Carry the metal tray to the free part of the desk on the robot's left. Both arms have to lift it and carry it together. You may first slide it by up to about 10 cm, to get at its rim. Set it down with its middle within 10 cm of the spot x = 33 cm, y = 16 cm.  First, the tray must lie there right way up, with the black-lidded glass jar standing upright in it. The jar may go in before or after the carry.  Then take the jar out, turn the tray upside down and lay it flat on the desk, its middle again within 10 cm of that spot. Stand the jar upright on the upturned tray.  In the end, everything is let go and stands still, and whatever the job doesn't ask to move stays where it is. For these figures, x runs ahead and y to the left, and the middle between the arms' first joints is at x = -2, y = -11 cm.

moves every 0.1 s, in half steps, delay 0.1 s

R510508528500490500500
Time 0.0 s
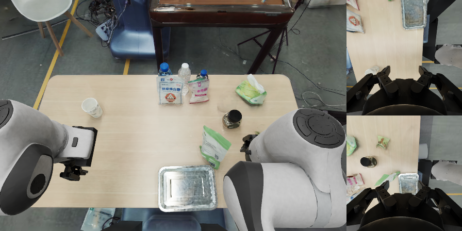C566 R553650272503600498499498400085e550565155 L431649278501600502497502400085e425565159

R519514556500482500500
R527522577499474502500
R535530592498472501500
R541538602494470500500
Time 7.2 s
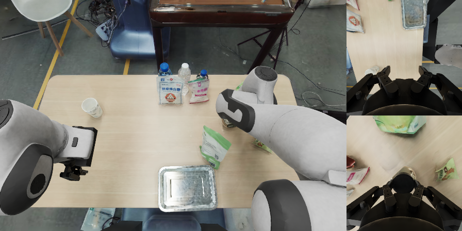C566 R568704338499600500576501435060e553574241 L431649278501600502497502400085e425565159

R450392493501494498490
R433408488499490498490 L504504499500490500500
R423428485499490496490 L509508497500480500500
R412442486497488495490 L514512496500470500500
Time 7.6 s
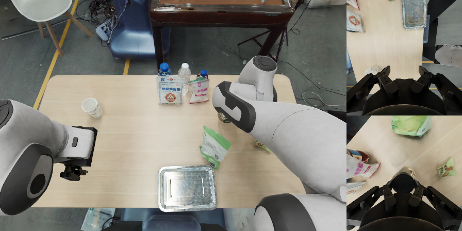C566 R560694339497600501579503439060e552571237 L431649278501600502498502400085e425565159

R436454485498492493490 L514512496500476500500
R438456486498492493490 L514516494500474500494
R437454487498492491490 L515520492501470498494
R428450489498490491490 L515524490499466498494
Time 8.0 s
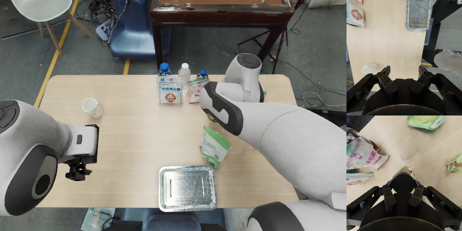C566 R547692339496600500582504443059e549571236 L433649278500600502510501401082e425565159

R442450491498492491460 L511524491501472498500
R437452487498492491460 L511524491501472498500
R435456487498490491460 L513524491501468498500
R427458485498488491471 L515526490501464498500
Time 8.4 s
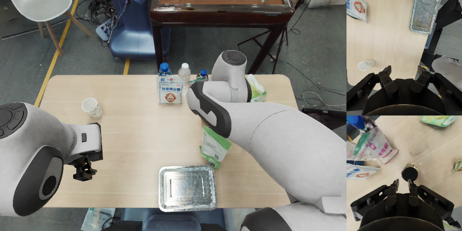C566 R535689340496600500586504448022e546570236 L434650278500600501523501403079e427565159

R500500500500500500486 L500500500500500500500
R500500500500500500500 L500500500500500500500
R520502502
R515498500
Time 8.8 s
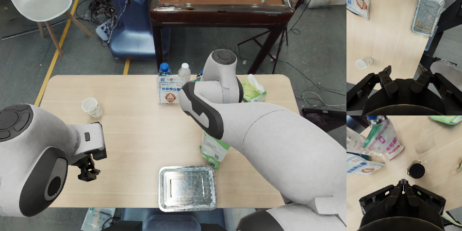C566 R529689340495600500587504451001e545571236 L435651277500600501529501404079e428565159

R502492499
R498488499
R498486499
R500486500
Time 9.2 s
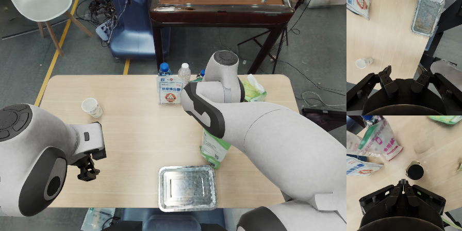C566 R530690340495600500587504451001e545571236 L435651278500600501529501404079e428565159

R501486498
R501488498
R501490496 L504500499
R500492494
